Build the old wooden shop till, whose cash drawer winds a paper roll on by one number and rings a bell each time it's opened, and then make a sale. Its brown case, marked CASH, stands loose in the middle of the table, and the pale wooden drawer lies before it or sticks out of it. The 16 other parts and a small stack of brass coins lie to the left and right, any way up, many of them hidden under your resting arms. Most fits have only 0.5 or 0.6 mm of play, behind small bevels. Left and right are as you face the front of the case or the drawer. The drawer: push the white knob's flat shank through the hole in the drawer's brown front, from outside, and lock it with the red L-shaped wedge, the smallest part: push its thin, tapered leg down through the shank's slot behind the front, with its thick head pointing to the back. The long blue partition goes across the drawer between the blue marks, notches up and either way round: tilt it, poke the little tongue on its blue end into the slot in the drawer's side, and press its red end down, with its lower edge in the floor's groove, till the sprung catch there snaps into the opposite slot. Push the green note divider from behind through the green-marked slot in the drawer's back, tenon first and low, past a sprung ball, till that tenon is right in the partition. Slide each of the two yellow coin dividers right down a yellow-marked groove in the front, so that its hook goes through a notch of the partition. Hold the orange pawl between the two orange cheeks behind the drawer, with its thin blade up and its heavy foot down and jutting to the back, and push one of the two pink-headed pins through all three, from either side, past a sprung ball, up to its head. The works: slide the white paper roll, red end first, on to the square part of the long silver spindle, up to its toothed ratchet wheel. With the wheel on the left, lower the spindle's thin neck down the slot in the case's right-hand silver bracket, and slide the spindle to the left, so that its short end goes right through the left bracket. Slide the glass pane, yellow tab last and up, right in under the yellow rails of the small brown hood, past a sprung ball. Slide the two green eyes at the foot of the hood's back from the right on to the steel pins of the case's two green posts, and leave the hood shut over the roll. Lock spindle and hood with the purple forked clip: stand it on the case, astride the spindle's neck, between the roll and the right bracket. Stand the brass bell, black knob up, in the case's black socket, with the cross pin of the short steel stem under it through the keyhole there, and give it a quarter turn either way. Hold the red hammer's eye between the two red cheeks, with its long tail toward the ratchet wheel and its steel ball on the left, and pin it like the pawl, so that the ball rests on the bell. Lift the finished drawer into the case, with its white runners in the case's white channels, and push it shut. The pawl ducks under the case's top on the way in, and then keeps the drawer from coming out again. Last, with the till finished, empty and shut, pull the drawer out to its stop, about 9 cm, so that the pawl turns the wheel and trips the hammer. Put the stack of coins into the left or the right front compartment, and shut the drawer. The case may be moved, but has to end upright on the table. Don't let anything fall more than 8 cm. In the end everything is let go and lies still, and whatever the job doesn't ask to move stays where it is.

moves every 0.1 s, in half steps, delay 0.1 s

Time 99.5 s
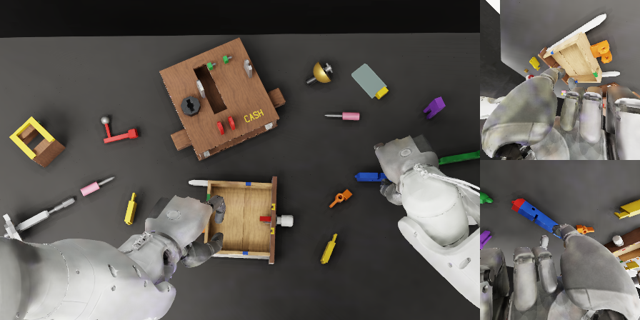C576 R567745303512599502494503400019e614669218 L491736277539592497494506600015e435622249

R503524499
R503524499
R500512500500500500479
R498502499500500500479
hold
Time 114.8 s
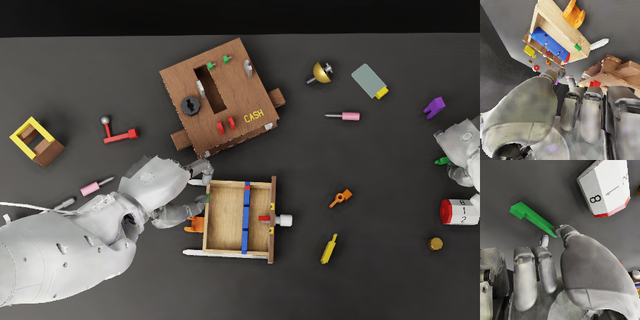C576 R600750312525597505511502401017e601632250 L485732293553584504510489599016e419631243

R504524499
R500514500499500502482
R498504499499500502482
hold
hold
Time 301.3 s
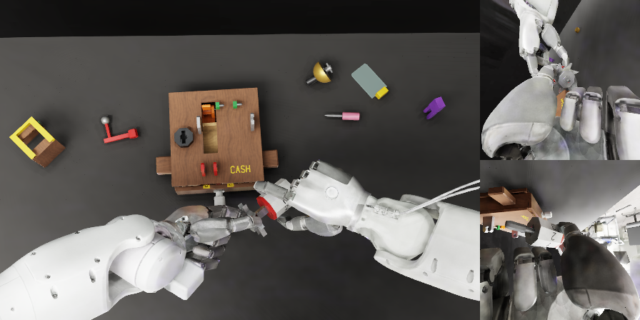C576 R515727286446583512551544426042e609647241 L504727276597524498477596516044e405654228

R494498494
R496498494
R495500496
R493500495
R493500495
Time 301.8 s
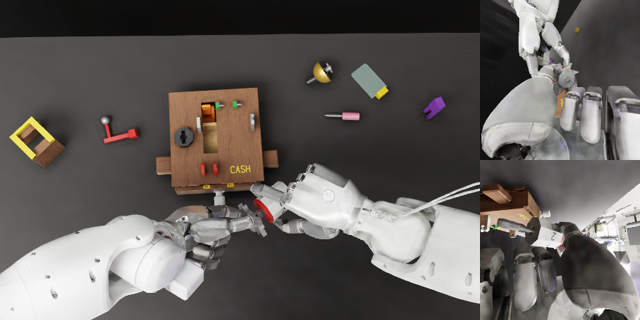C576 R514727284446583512551544426042e609647241 L504727276597523498477596516044e405654228

R495500496
R495500496
R493500495
R494498494
R495498496
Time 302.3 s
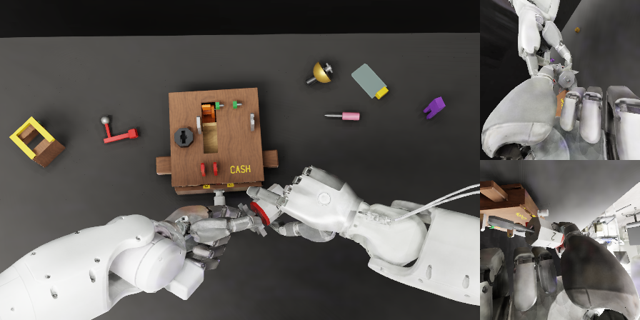C576 R512726283446583512551544426042e608647242 L504727276597524498477596516044e405654228

R497500497
R495500496
R496500499
hold
R500500500
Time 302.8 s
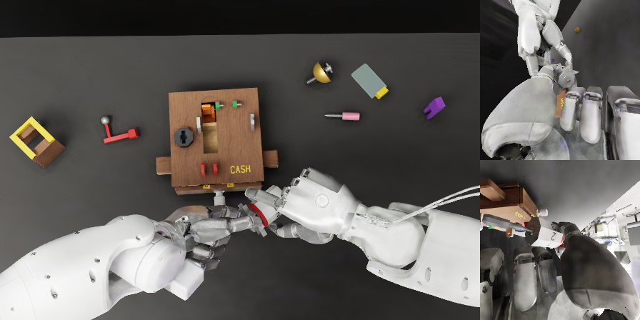C576 R512726283446583512551544426042e608647242 L504727276597524498477596516044e405654228

hold
hold
hold
L500500500500500500536
L500500500500500500536
L487496500500500500528
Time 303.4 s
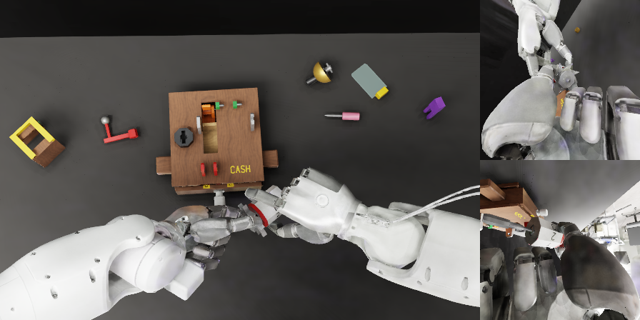C576 R512726283446583512552544426042e608647242 L504727276597523498477596516058e404654227

L476494502500500500506
L470496502
L470496500
L474496501e488478498
L475472499e482464496
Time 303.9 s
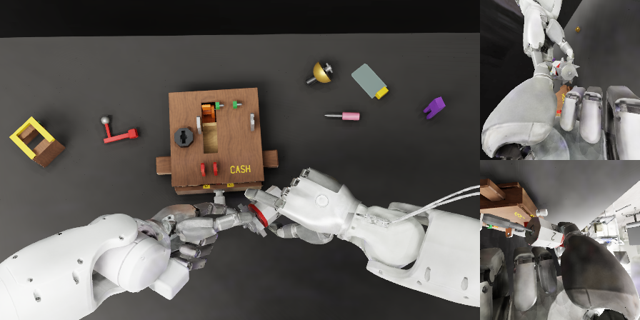C576 R512726283446583512552544426042e608647242 L498726276597523498477596516074e400650224

L473446503
L475440504
L480436501
L487464502
L495494502e499486502
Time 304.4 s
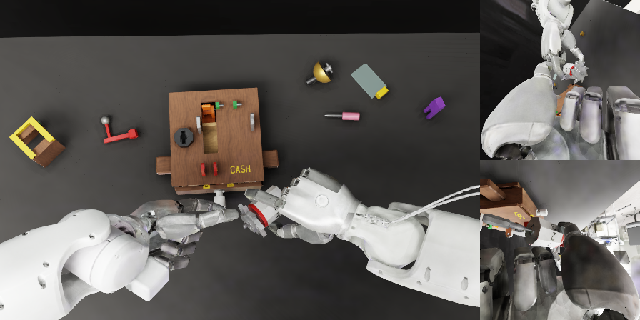C576 R512726283446583512551544426042e608647242 L493712276597523498478596517074e396642222

Le502492505
hold
hold
hold
hold
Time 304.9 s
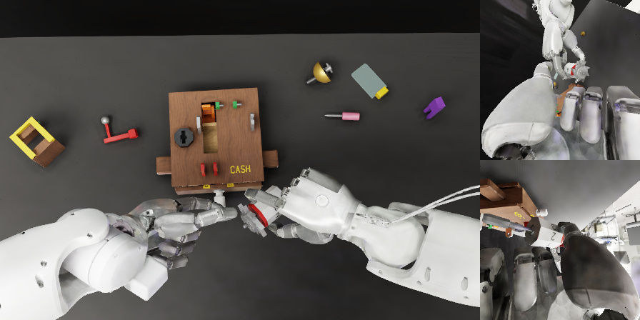C576 R512726283446583512551544426042e609646241 L493712276597523498477596517074e395641222

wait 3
R500474500
R500446500
R501428503
R501420503
R501416503
R502416501
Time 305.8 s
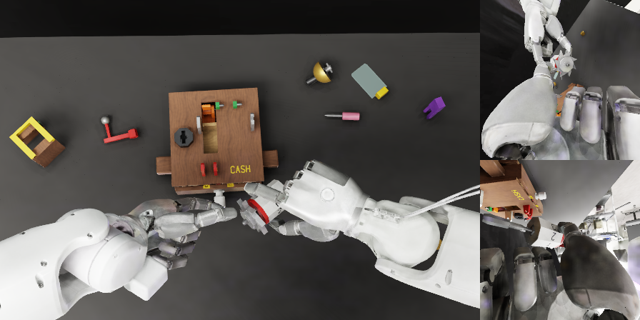C576 R511710282446583511551544426042e613640238 L493712276597523498477596517075e395641222

R503452503
R503490503
hold
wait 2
L496504522508494501500e504508501
L488512581526480505500e512526509
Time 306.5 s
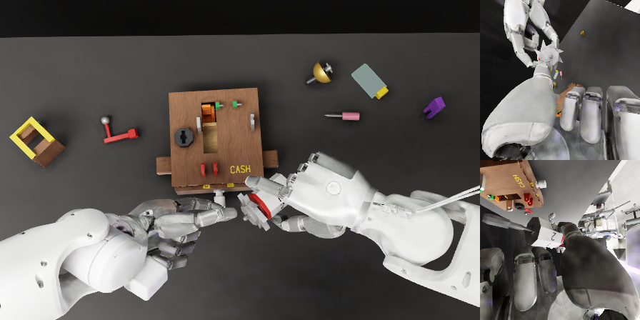C576 R511701283445583512551544426042e616636235 L493712277597524500477596518075e396642222

L477516636546464508500e524548515
L463512657556456510500e531564513
L450508644555456511500e535570508
L451506608547462512500e531560503
L468506559529476508500e521540501
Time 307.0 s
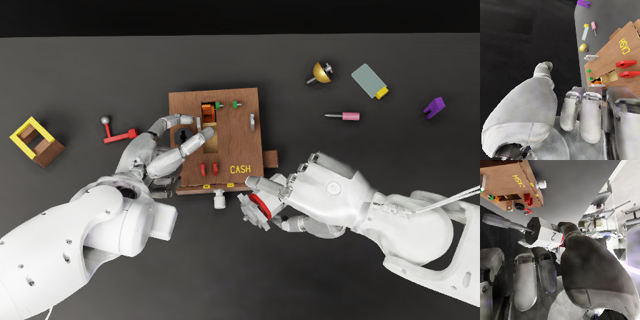C576 R511701283446583511551544426042e616636235 L482714313587522545456577546075e402654225

L489502517510490502500e509516499
hold
hold
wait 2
R499506508499504497490e496502505
R499520533494510494490e484504520
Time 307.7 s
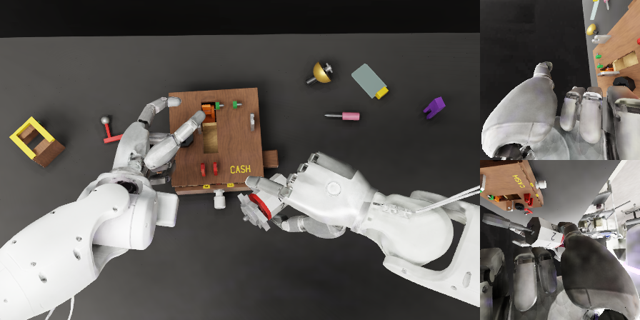C576 R512702283446583512551543426042e615636236 L479715318582520553451572549075e404659225

R497536567489518490490e467510537
R492546588486526484490e452516551
R484552598481532482490e437520558
R474554601478534484490e423524560
R466552594476534483490e414528556
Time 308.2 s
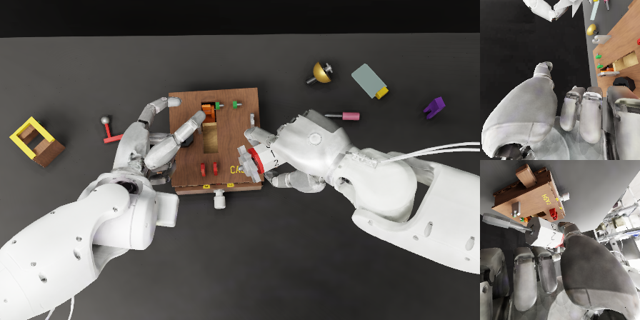C576 R510713305460591511536526411042e604640247 L479715318582520553451572549075e404659225

R459546579476534485490e410528548
R450538561476532489490e409528540
R449532541475528493490e415526529
R451526525477524494490e427522520
R460518511482516496490e442516513
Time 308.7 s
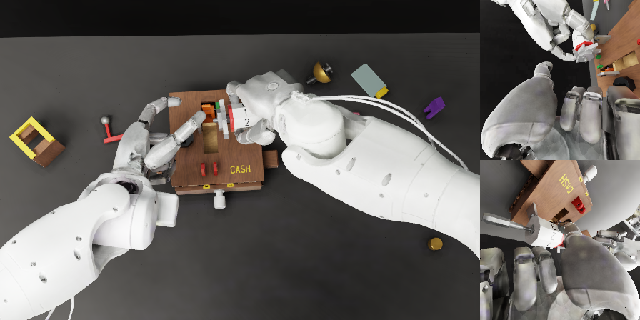C576 R498725324474596497507499400042e581647258 L479715318582520553451572549075e404659225

R475510504490508498490e468510506
R491504501e489504502
hold
hold
hold
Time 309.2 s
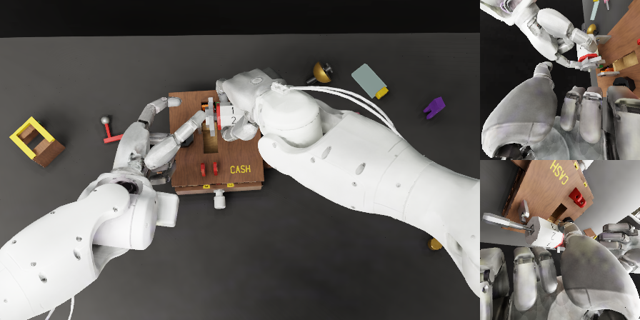C576 R495726324474596494503495400042e575649259 L479715318582520553451572549075e404659225

hold
R499502502
R500504500
R501506498
R500508500
R500508500
R500506500
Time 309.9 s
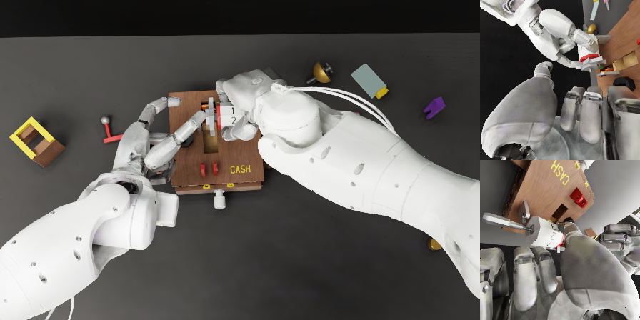C576 R495728324474596494503494400042e575649259 L479715318582520553451572549075e404659225

R502506501
R500508500
R500508500
R500508500
R500508500
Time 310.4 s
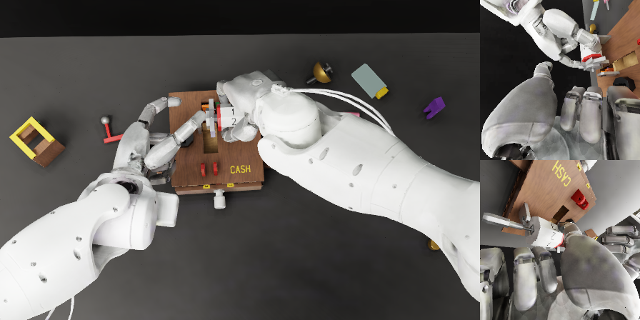C576 R495729324474596494503494400042e574650259 L479715318582520553451572549075e404659225

R500506500
R500506500
R500508500
R500508500
R502508501
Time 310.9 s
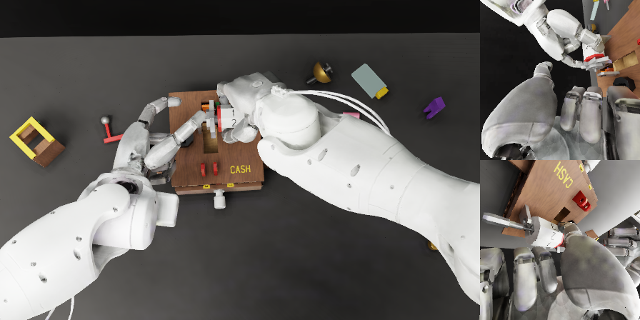C576 R495731324474596494503494400042e573651259 L479715318582520553451572549075e404659225

R500508500
R500504500
R500504500
R500508500
R500510500
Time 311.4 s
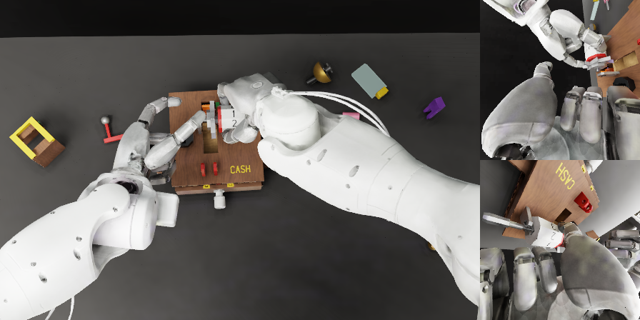C576 R495732325474596494503494400042e573652259 L479715318582520553451572549075e404659225

R500508500
R500508500
R500506500
R498504499e494492504
R496504499e492494504
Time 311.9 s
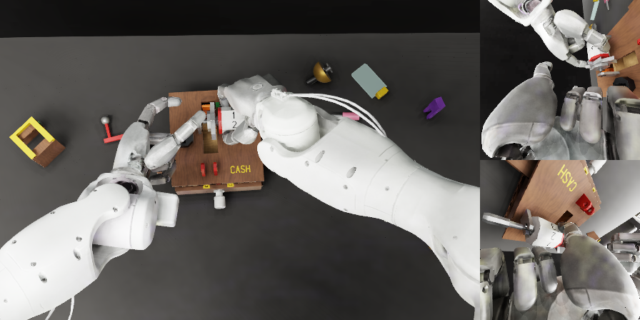C576 R495734324474596494503494400042e572652259 L479715318582520553451572549075e404659225

R494502500
R494504500
R496504501
R496502501
R494500500
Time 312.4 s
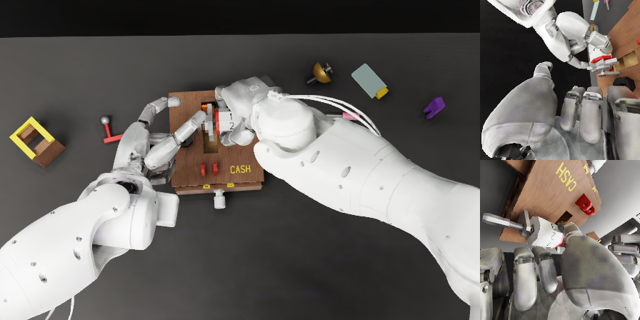C576 R494735324474596494503494400042e570652259 L479715318582520553451572549075e404659225

R494500500
R494502500
R494502500
R494500500
hold
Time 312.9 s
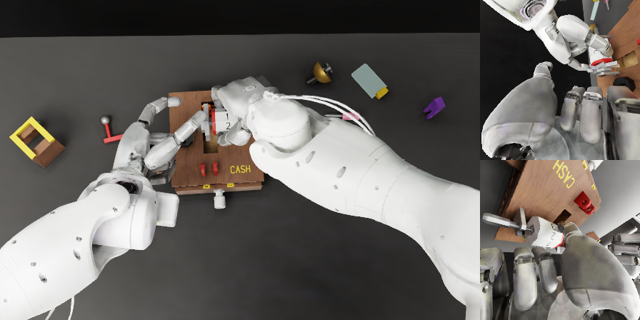C576 R493735324474596494503495400042e569652259 L479715318582520553451572549075e404659225

hold
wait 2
R500500500502500501515
R500500500502500501515
R500500500500500500512
hold
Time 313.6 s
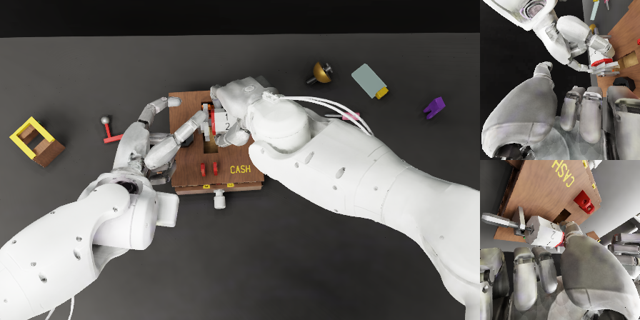C576 R492735324474596495503495400049e569652259 L479715318582520553451572549075e404659225

hold
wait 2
R504484501
R508468503
R511462504
R513460505
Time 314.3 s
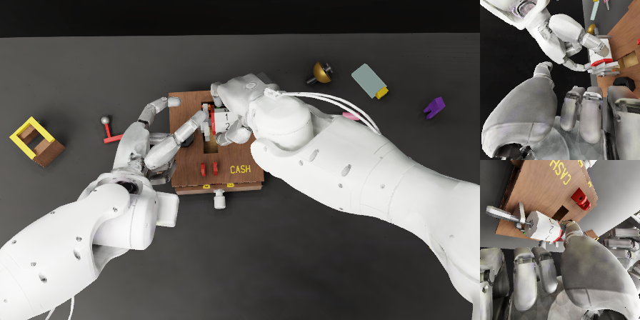C576 R493730324474596494503495400051e571650260 L479715318582520553451572549075e404659225

R508476503
R504494501
hold
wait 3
R500484500
R500468500
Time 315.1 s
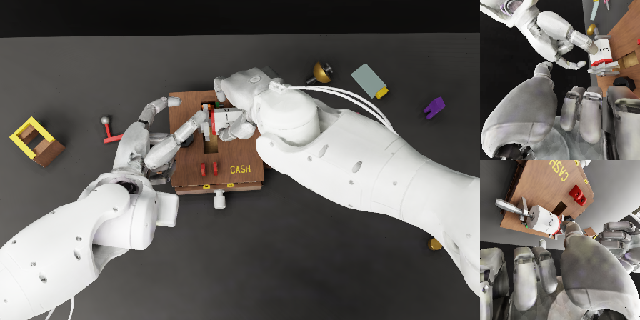C576 R494725324474596494503495400051e574647260 L479715318582520553451572549075e404659225

R501454503500500500505
R501448503500500500505
R499468502
R500492500
hold
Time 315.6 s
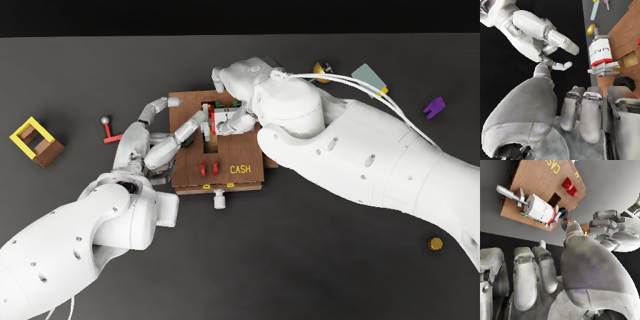C576 R494716325474596494503495400055e577643260 L479715318582520553451572549075e404659225

hold
hold
R507498505503498497500e502498501
R521494512510492489500e509494499
R541488521519486477500e516490497
R556480529526482469500e520486497
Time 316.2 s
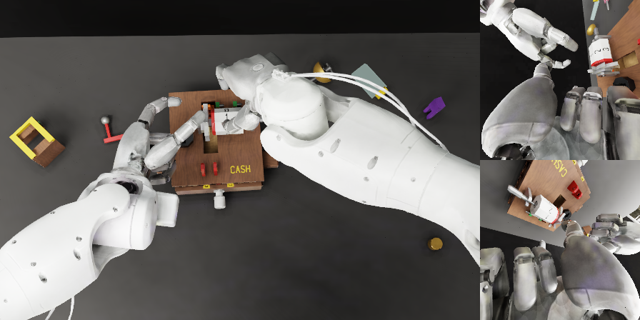C576 R499715327484599501509502400055e579641260 L479715318582520553451572549075e404659225

R564474536529482466500e525482496
R567470537530484464500e524482494
R562466535527486467500e524484494
R549470528522490474500e517488495
R528480516512494483500e510494497
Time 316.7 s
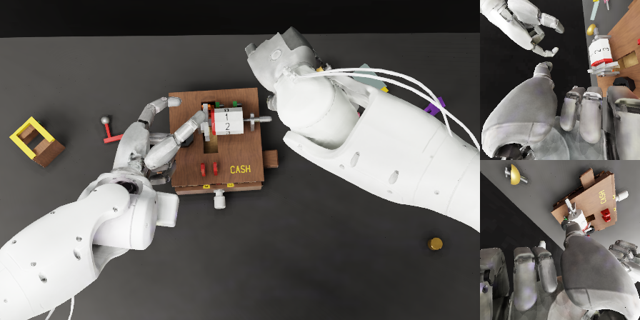C576 R515707336512596526527522406055e584638259 L479715318582520553451572549075e404659225

R511492506505498493500e503498499
hold
hold
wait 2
R507514509503502497500e496506501
R531550526510502489500e484522503
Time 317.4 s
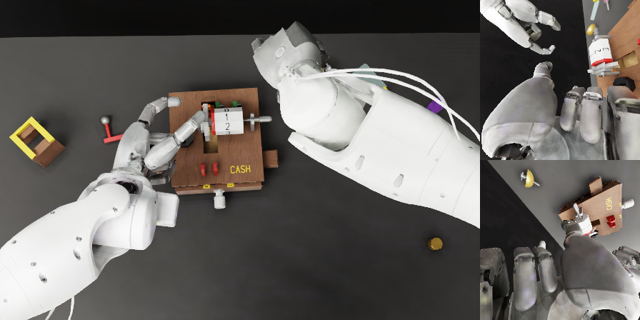C576 R517707337515595528528523407055e584638258 L479715318582520553451572549075e404659225

R554592539517500476500e473538503
R570616542524496468500e463552504
R570618536526486463500e460560498
R563608527527480461500e458562493
R544588514523476466500e461556490
